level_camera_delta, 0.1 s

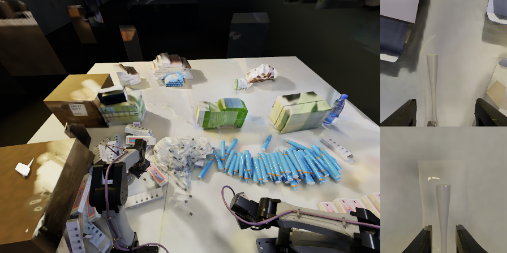R 219 825 222, -8 97 23, 96 1 28, 18. L -304 837 466, -22 96 15, 51 -2 86, 45. Camera 882, -2 71 70, 100 2 0

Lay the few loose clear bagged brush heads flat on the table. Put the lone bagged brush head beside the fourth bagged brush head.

R504521504502504499496 L497523496497499502501
